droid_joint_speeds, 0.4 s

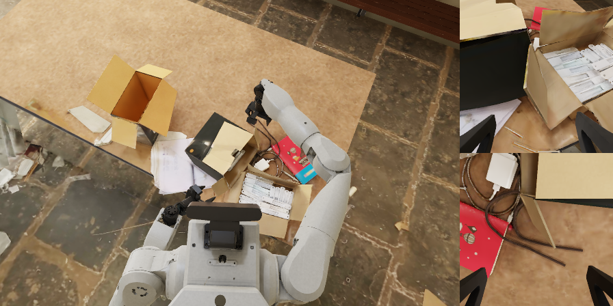R joints -78 -28 89 61 1 27 92, 696 -142 234, -23 -4 -97, 48 87 -14, 89. L joints -37 24 -7 -135 10 31 28, 325 89 193, 58 -68 -44, -70 -70 15, 72. Camera 50 -6 1447, 36 0 -93, 5 -100 1

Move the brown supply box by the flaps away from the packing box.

[0.06, 0.02, 0.04, -0.03, 0.05, 0.02, -0.10, 0.10, 0.14, -0.05, -0.15, 0.11, -0.07, 0.02, -0.05, 0.31]
